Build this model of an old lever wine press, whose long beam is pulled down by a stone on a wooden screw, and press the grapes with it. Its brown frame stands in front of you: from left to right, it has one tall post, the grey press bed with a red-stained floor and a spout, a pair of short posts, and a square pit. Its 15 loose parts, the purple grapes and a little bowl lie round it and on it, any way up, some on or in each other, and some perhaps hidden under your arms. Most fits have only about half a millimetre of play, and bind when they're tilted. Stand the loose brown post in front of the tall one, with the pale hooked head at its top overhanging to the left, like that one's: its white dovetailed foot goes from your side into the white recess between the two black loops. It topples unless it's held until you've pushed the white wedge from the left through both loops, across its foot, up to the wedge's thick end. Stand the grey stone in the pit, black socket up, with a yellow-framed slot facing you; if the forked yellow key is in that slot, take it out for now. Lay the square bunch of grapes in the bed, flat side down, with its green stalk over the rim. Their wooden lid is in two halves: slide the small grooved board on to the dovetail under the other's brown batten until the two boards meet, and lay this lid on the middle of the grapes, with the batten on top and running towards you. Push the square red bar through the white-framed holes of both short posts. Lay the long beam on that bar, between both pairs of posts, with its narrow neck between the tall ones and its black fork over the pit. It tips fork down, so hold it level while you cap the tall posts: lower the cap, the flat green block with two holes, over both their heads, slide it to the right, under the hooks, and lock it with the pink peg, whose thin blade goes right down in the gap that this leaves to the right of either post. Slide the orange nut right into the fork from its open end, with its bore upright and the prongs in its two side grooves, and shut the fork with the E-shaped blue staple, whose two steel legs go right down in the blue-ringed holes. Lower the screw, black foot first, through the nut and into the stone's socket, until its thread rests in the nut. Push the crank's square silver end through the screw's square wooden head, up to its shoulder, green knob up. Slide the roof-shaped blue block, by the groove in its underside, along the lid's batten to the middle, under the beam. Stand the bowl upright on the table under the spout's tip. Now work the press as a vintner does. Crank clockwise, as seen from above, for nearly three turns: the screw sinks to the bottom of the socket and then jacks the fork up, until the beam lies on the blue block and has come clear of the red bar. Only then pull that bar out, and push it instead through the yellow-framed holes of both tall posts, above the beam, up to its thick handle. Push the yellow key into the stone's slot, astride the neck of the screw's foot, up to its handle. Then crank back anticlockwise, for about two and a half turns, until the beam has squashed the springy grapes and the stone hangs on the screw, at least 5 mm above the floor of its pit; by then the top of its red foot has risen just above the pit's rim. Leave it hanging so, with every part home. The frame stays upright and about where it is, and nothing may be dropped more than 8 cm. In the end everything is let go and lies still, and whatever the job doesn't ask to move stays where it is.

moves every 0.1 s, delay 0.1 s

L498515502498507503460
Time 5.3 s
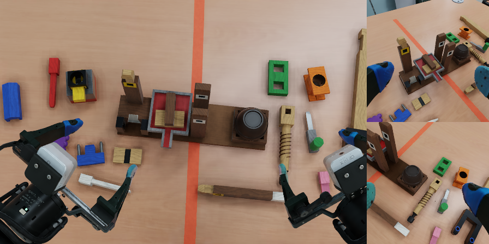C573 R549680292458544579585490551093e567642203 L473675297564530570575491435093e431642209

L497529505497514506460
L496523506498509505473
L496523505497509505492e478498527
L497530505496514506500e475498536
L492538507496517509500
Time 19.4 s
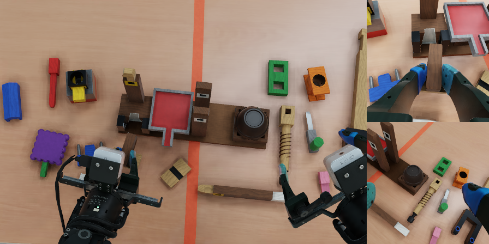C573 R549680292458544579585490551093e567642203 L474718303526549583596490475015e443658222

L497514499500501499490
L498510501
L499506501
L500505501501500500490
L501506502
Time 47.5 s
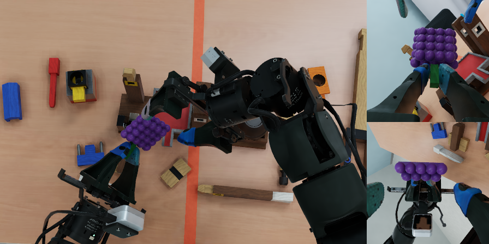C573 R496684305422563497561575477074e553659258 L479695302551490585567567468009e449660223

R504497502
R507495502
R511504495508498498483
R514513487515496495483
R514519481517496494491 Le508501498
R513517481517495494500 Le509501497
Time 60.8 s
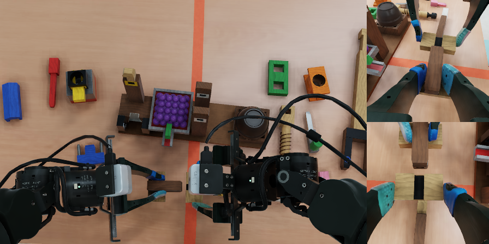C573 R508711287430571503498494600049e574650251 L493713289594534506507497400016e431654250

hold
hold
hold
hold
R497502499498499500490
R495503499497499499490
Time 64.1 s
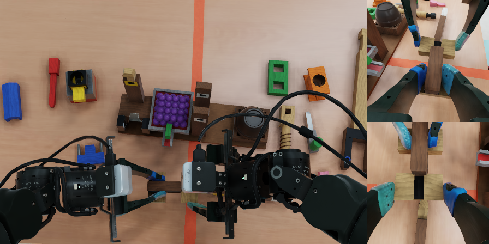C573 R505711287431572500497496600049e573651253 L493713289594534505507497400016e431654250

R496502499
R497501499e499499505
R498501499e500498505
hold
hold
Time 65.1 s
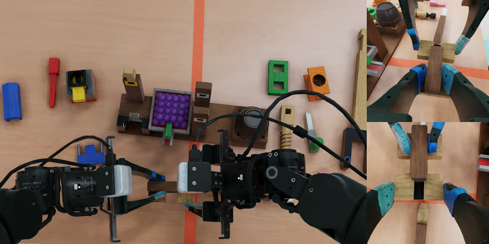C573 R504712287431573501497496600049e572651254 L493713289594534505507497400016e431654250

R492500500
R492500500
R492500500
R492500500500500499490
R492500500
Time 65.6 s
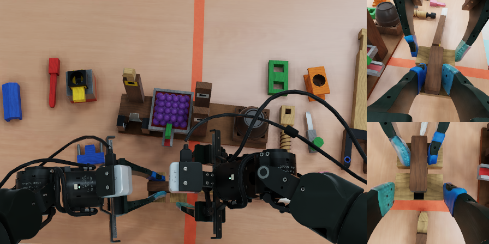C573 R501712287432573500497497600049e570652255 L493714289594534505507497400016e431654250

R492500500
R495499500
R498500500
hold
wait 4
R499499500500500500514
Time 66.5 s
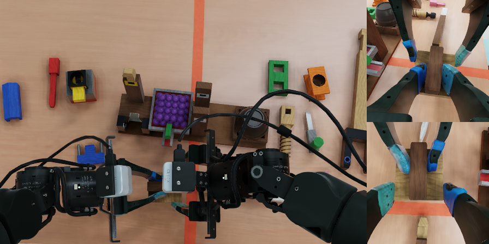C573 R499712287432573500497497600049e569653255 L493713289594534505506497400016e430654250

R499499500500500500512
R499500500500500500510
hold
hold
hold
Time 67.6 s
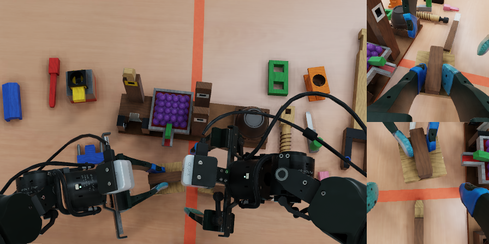C573 R508707289430570513513494599088e576649250 L493711293591535522524498403016e429653246

R520504510502518504500 L501491509498482500490e495496485
R521505510501518504500 L501491509498482500490e497497486
R520505511502518505500 L501492509498482500490
R521506511502518505500 L503492508498481499490
R521506510501518504500 L502492511498481499490
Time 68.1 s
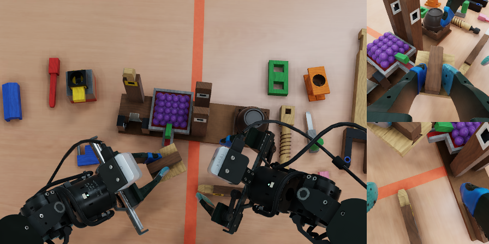C573 R516709294431561538544493590088e578648243 L492707299579536550555496417016e428653237

R522505510502518504500 L502492510498481499490
R520504511502518505500 L501494511498481500490
R520505510502518505500 L501495511498481499490
R519505511502519505500 L501496512498481499490
R518505510502518505500 L500497512498481500490
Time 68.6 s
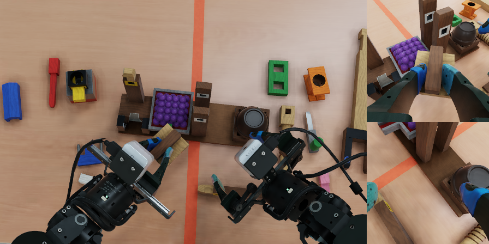C573 R525711299442554561570494571088e577649238 L492703305558537573579494440016e434656232

R519505510502518505500 L501498512498481500490
R520505511502518505500 L501499513498480499490
R519505511502518505500 L500501513498481499490
R519505512502518505500 L499503514498481500490
R511508517502514504500 L498505513497481501490
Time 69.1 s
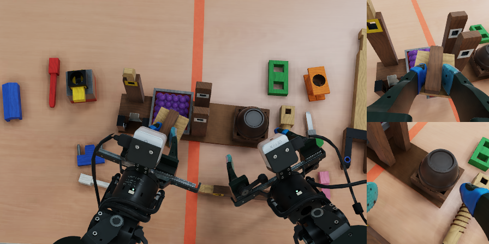C573 R533712303458547577587499549088e574652235 L492702311534538586594492467016e444660229

R504510521502510502500 L500503512498483501490
R500507519502506502500 L500503509499489501490e528505497
R502502512501503501500 L500505510499490500490e529504499
R503501504 L499507510498488500490
R501499501 L500508508498490501490
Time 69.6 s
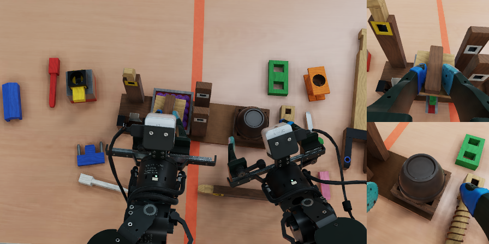C573 R534716310466544583593501537088e568656237 L492704316510541591599492493016e458664230

L501505509499495500490
L500505508
L500504507
L501504507
L502504507
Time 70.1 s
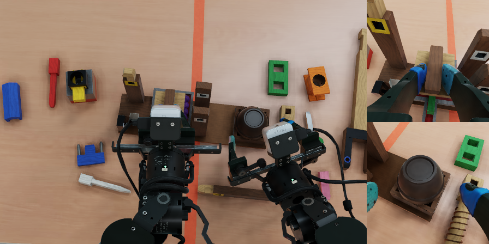C573 R534716310466544583593501537088e568656237 L492705319505541591600493498016e462665233

L501504506
L500503503
L500502500
hold
hold
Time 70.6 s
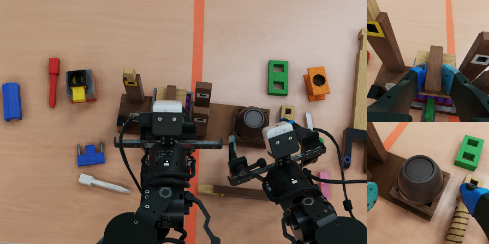C573 R534716310466544583593501537088e568656237 L492706321505541591600493498016e463665234

L500503500
L500505500
L500506500500501500490
L500506500
L500504500
hold
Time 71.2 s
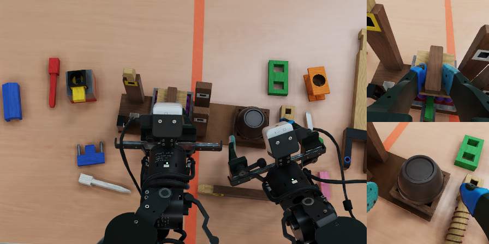C573 R534716310466544583593501537088e568656237 L492708321506541591600493497016e464665235

hold
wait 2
L500500500500500500514
L500500500500500500512
L500500500500500500509
hold
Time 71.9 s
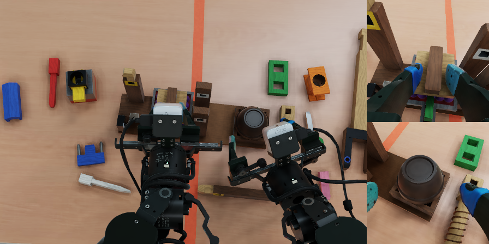C573 R534716310466544583593501537088e568657238 L493709321506541591600493497026e464665235

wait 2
R497504506 L500500497499502499500
R494508512 L500500493499505498500
R493507514 L500496489500506498500
R493506512 L499497484499505499500
R495505508 L500495481499505498500
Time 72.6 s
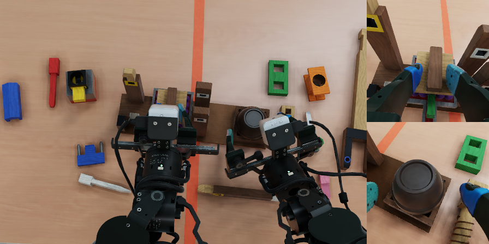C573 R534718314467545583593501536088e565658241 L492707319512540591599490491026e460665232

R495503505 L500494480499505498500
R496501503 L500496484499503499500
R496500501501499500460 L501499491
R496499501501499500460 L502501496
R496499500501499500460 L501502497
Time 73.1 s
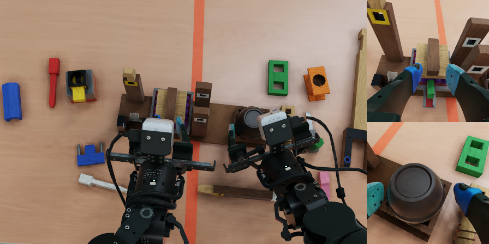C573 R533719316467545583593501536067e563659242 L492705314516540590598488487026e457663228

R497500500501499500460 L501502497
R497500500501499500460 L500502497
R498500500500500500460 L501502497
R499496499 L500501498
R501491499
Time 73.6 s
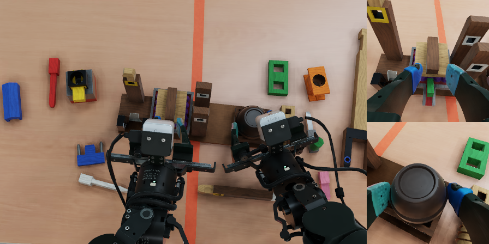C573 R532719316467544583593501537060e563659243 L492705314517540590598488487026e457663228

R502493499
R503495499
R502494499
R503492500
R504492500
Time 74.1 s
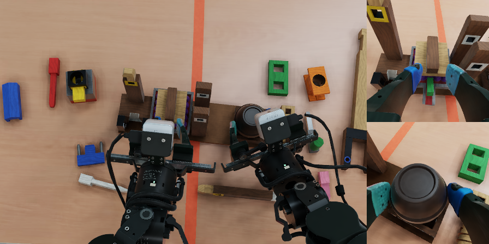C573 R532716316466544583593501538060e565658241 L492705314517541590598488487026e456663228

R504492500
R503494500
R503497500
R503499500
R504500500
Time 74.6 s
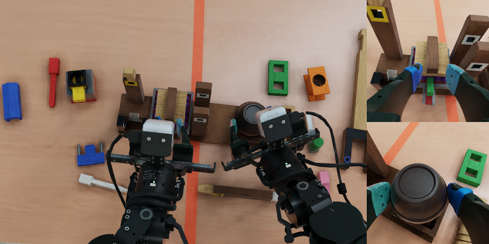C573 R532713316465544583592501538060e567657241 L492705314517541590598488487026e456663228

R504500500
R504500500
R503500500
hold
hold
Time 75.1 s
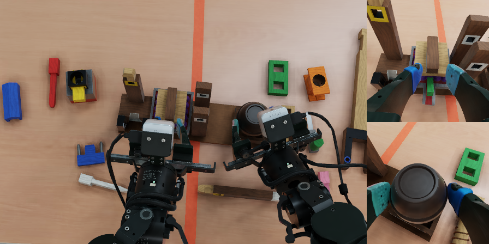C573 R532713315466544583593501537060e567657240 L492705314517541590598488487026e456663227

hold
R496491497494501505490 L496496492503501493540
R491483494488501510490 L492491485506501486540
R487476495488501513490 L488491481506500485538
R486476495488501513490 L489489482507501484519
R487477494487500513490 L489489482508501484508
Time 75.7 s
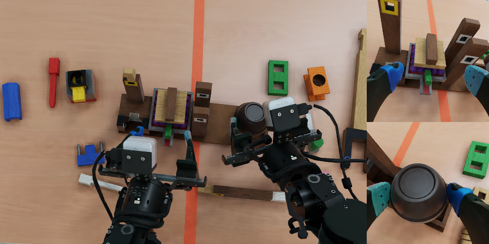C573 R530708314463552577593519532060e571655239 L491703308526531592594471483073e452661221

R489476495487500513490 L488490481507501484500
R489475496488501512490 L489491481506501484500
R488475497488501512490 L488492481506501485500
R488476496488501513490 L488491481507501485500
R489477496488501512490 L488492480507501484500
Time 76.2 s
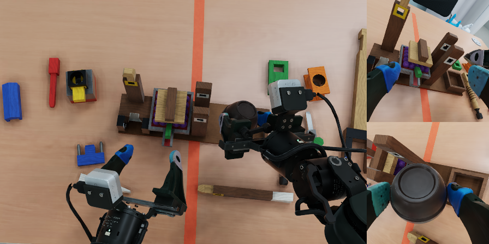C573 R525697311451560563585547522060e574652238 L487697299535510593581447475077e447656215

R488477496488501512490 L488493480506501484500
R487477495488501512490 L489493480506501484500
R486478495488501512490e488509497 L489492481506501484500
R484479494487501513490e483513496 L489492481506501484500
R481482492487502514490 L495491494505501488500
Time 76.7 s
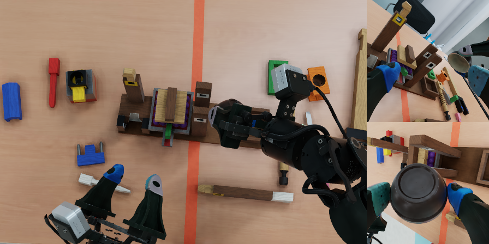C573 R519687308439561550573568506060e573653239 L483691290538487592561429465077e444654213

R482486491487502513490 L501489508503501491500
R481493489486502513490 L502491509502500494500
R480499487485502513490e474514493 L501494506502499497500
R479501487485502513490e469516491 L500499502e494501507
R479501487484503513490 Le493501507
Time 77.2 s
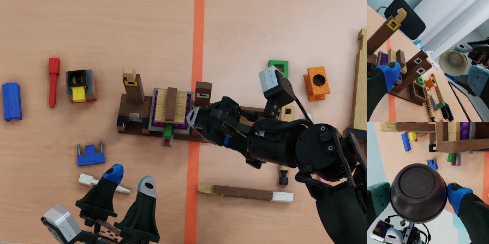C573 R510683303426556537555582486060e565658237 L483689290537481591552423463077e443654214

R480500488485502513490 L500499502
R479500488486502513490 L499499502
R479501488485502513490e470509492 L499499501
R478501487485501513490e466509491
R478500489485502513490
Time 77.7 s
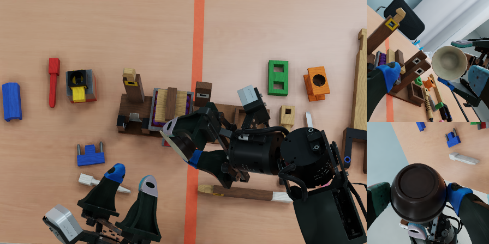C573 R500683297415546527535586463060e554662235 L483688290537480591552423462077e441654215

R481501490487502511490 Le494500506
R486501493491501508490 Le493500506
R488502496494501506490e477502496
R488502498496500504490e475502497
R488500499497501504490
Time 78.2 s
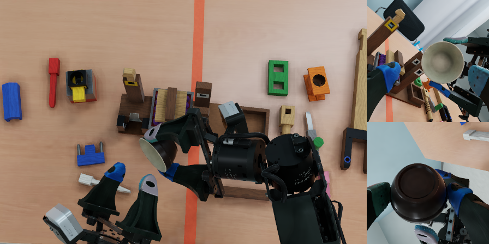C573 R493684294410538522522582448060e544664233 L483688290536480591552423462077e440654216

R491500500498500503490
R491501500498500503490
R491502500
R490500500499500502490
R492500501
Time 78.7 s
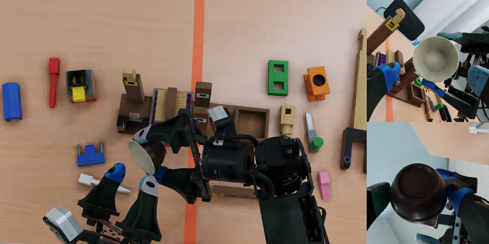C573 R489685293409535521518581444060e539664232 L483688290536480591552423462077e440654217

R494499500 Le496500504
R496499500 Le496500504
R497499500
R497498501
R497499500
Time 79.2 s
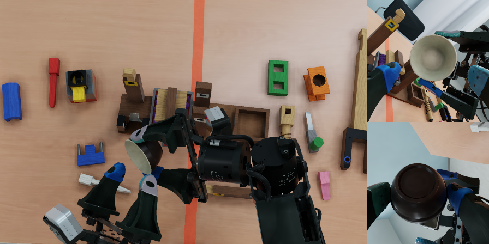C573 R488685293408534521517581443060e538664233 L483688290536480591552423462077e439654218

R498499500
hold
hold
hold
hold
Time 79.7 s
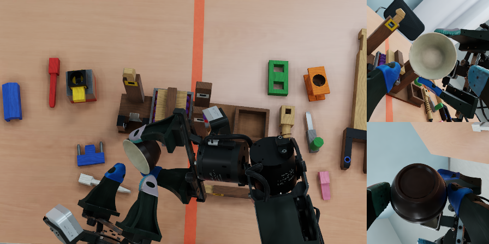C573 R487685293408534521517581444059e538664233 L483688290536480591552423462077e439654218

L501499506
L502498510
L503497511
L503498507
L502498506
L502499507
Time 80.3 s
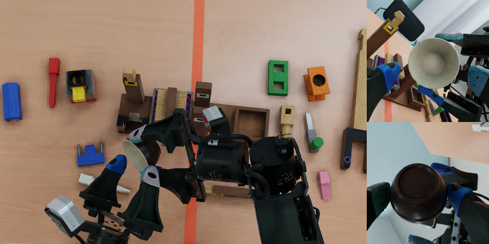C573 R487685293408534521517581444059e538664233 L484688293536480591552423462077e439655219

L502498509
L502498507
L502497506
L501498506501500500500
L501498505501500500460
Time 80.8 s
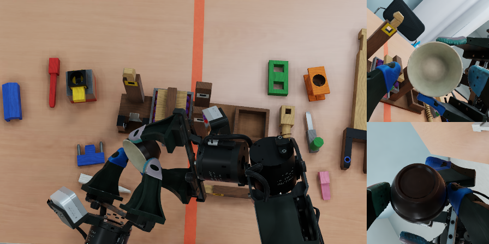C573 R487685293408534521517581444059e538664233 L484687296537479591552424462077e439656220

L501499502500500500460
L501500500500500500460
L501501500500500500460
L500501500500500500460
L501501500499500500460
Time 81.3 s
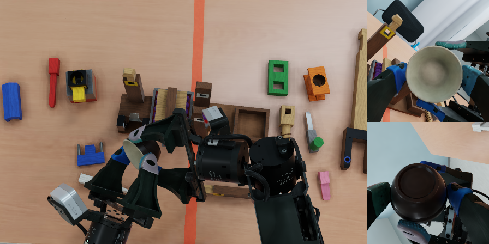C573 R487685293408534521517581444059e538664233 L484686297536479591552424461058e440656221

L500500500
hold
hold
hold
R500500500500500501517
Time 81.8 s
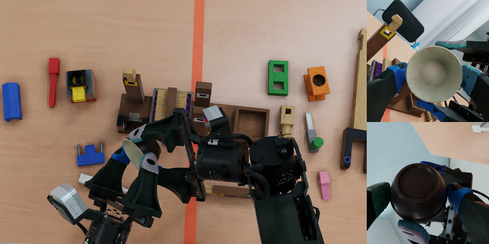C573 R487685293408534521517581444059e538664233 L484686297537479591552424461058e440656221

R500500500500500501517
R500500500499500500514
hold
hold
hold
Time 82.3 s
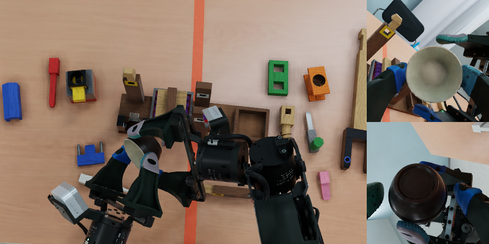C573 R487685293408534521517581444075e538664233 L485687297537479591552424462058e440656221

hold
R508498499
R515496498
R515498499
R513499498
R511498497
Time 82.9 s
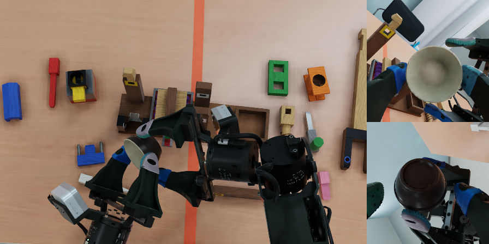C573 R491684293408533520517581444075e540664232 L485687297537480591552424462058e440656221

R511499498
R509499498
R509499498e500499496
R509499498e500499496
R509498498
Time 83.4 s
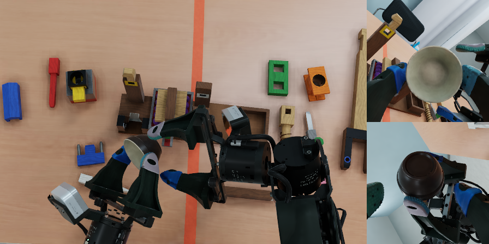C573 R495682292408534520517581444075e542664231 L485687297537480591552424462058e440656221

R506499498
R504501499
R502502499
R502501499
R502501499
R502502499
R502501499
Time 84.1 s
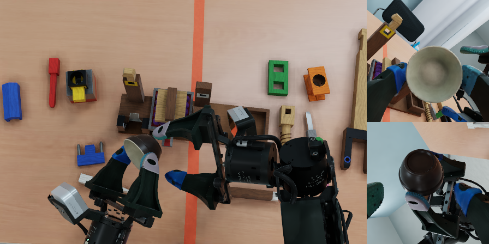C573 R496682292408534520517581444075e542664231 L485687297537480591552424462058e440656221

hold
hold
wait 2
R504499500
R508498499
R515505502504498493463 L501508500496502507490
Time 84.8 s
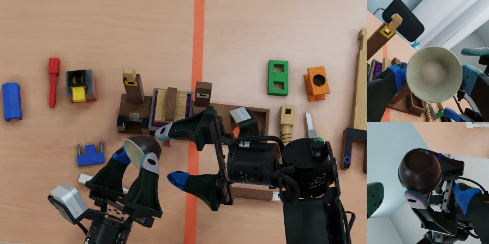C573 R498681292408534520517581444075e544663231 L485687297537480591552424462058e439656221

R520513505507495487463 L503517500492504514490
R523516507509493485476 L503519501490504516490
R521515508509492486494 L504518502490504516490
R521517507508493485500 L505516501491505516490
R521517507509493485500 L505516501491505516490
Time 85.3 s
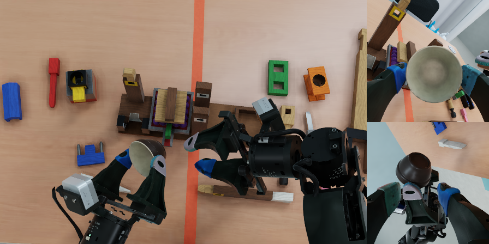C573 R508687294416551518539580454038e551663234 L486695297544503590567433469058e437655221

R521517507509493485500 L506516502491505516490
R521517508508493485500 L506515503492505516490
R522516508508493485500 L506515503492505516490
R522516508509493485500 L506515503492505516490
R522517508509493485500 L506515503491505515490
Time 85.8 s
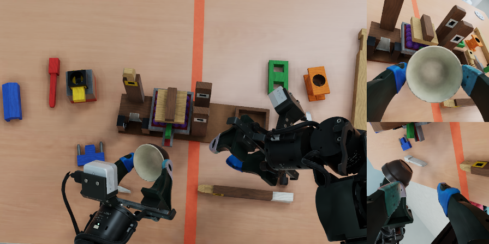C573 R519695297430569516564571471038e558661237 L487705297546531583583451473058e435654223

R521517508508493486500e518492507 L506515503491504515490
R513510505505496492500e515493506 L507514504492504516490
R504503502502498497500 L508514504492505515490
L508515503491505515490
R499500502 L506516503491505516490
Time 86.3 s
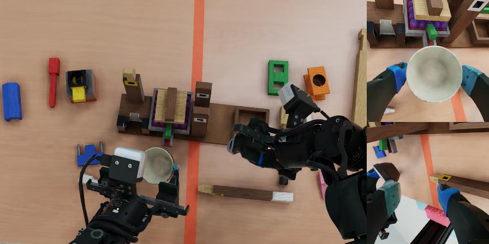C573 R526700298440578518576562480038e564659239 L489714297537560571593474473058e437657228

R499500502 L506516503492504515490
R499500502 L504514504493504513490e514509510
L503511502494503510490e513507505
Re505497502 L501509502497501506490
Re505497502 L500508503498501504490
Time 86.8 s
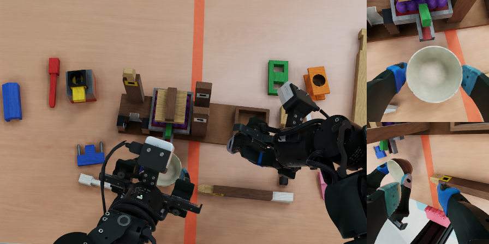C573 R525699299439577518575563482038e564659239 L491720298528574561595489469058e442661233

L500508502498501504490
L501507502499501504490
L502508501499501504490e511504498
L501508501498501504490e511504497
L500505501
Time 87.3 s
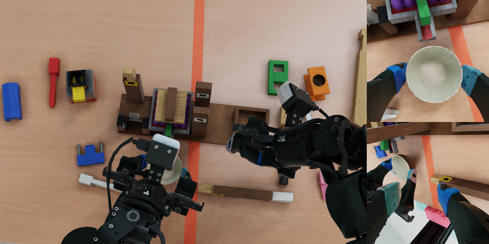C573 R525699299440578518576563482038e565658240 L491723299524577559595494468058e444662235

L498504499
hold
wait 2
L501501506
L501501512500499500490
L501500515
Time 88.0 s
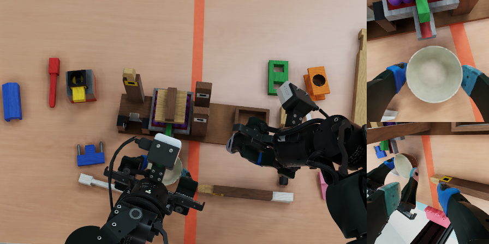C573 R525700299440578518576563482038e565658240 L491725299523578558595495469058e446662235

L500499515
L501500510
L501500509
L501500509e507502502
L501500510e508502502
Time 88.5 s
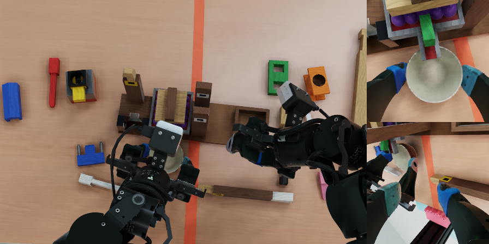C573 R525700299440578518576563482038e565658240 L491725304523578558595495469058e448663238

L500500507
L500502504
L500502504
L500501503
hold
